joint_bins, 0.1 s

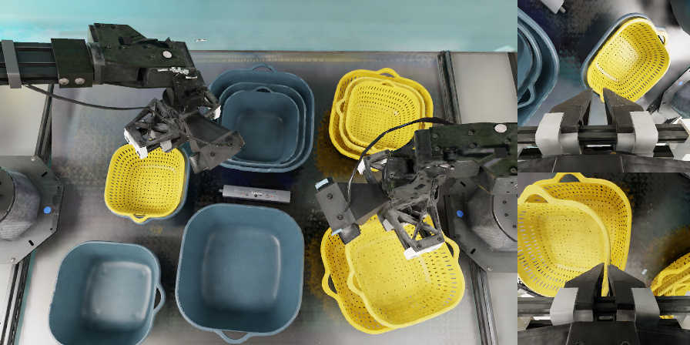R joints -2 -10 33 13 73 -26, -28 -205 144, -21 -10 -97, 92 32 -23, 2. L joints 20 11 15 -5 79 72, 104 151 111, -17 21 -96, -63 73 27, 14. Camera -129 12 716, 29 -2 -96, 2 -100 3

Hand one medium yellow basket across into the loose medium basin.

128 128 128 128 128 128 0 128 128 128 128 128 128 59
